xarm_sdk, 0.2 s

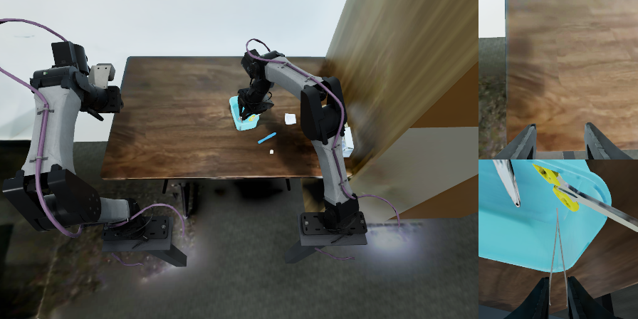R 385 -37 93, -11 37 -92, -86 -50 -10, 13. L 309 347 260, 49 -3 -87, -2 -100 2, 34. Camera -197 1 867, 46 -2 -89, -3 -100 1
right.set_servo_cartesian([385.4, -36.5, 92.6, -173.7, 21.7, -57.4])
right.set_gripper_position(121)
left.set_servo_cartesian([308.7, 346.9, 259.9, 178.7, -29.7, -0.3])
left.set_gripper_position(319)

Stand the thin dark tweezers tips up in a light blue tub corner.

right.set_servo_cartesian([387.2, -35.2, 102.0, -171.3, 20.7, -56.5])
right.set_gripper_position(81)
left.set_servo_cartesian([308.8, 346.9, 260.0, 178.7, -29.7, -0.3])
left.set_gripper_position(320)
